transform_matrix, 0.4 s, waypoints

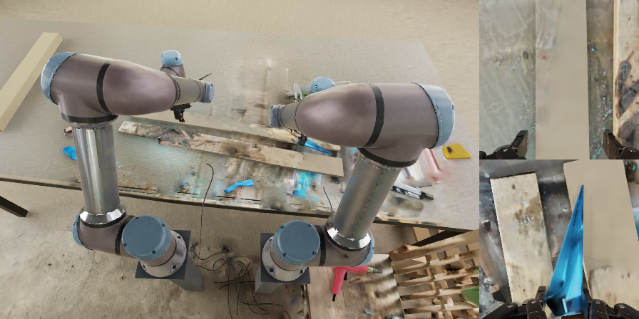R 496 -318 56, 0 0 -100, -93 36 0, 45. L 628 221 44, 0 0 -100, -99 17 0, 87. Camera -189 -41 976, 53 0 -85, 3 -100 2
right matrix: -0.359 -0.933 0.002 0.496 -0.933 0.359 -0.003 -0.318 0.003 -0.003 -1.000 0.056; gripper: 0.045
left matrix: -0.166 -0.986 0.001 0.628 -0.986 0.166 0.001 0.221 -0.002 -0.001 -1.000 0.044; gripper: 0.087

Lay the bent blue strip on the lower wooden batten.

right matrix: -0.067 -0.998 0.003 0.434 -0.998 0.067 -0.002 -0.223 0.002 -0.003 -1.000 0.050; gripper: 0.004
left matrix: -0.168 -0.986 0.001 0.629 -0.986 0.168 0.001 0.220 -0.001 -0.001 -1.000 0.044; gripper: 0.088
